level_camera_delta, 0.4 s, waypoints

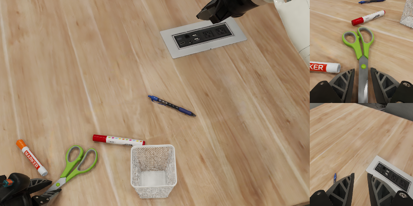R 114 565 623, -56 74 37, 55 0 83, 18. L -239 797 295, 51 66 55, 73 -1 -68, 28. Camera 806, 0 83 56, 100 0 0

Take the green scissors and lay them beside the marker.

R500500500500500500499 L494484490499500500513
